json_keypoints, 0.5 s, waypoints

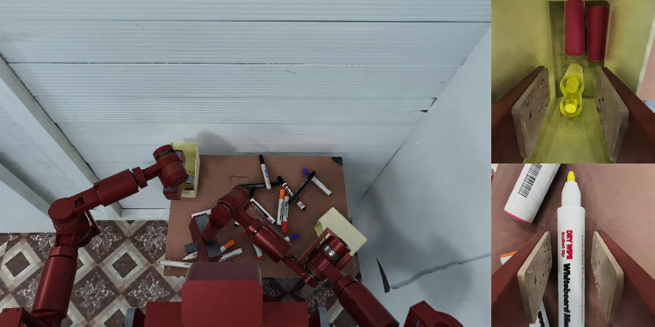R 299 116 19, -14 31 -94, 93 37 -2, 23. L 520 181 54, 9 -1 -100, -99 6 -10, 27. Camera -1 -21 1282, 44 -1 -90, 0 -100 1
{"right": {"points": [315.7, 78.3, 131.5, 278.7, 107.4, 19.0, 319.0, 123.6, 18.3]}, "left": {"points": [508.4, 182.3, 173.2, 496.5, 182.6, 51.5, 543.1, 179.8, 55.9]}}

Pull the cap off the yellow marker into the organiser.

{"right": {"points": [315.4, 78.1, 136.4, 280.1, 107.8, 23.8, 317.1, 122.7, 23.2]}, "left": {"points": [508.1, 182.0, 173.5, 499.7, 182.1, 52.2, 539.1, 179.7, 55.9]}}
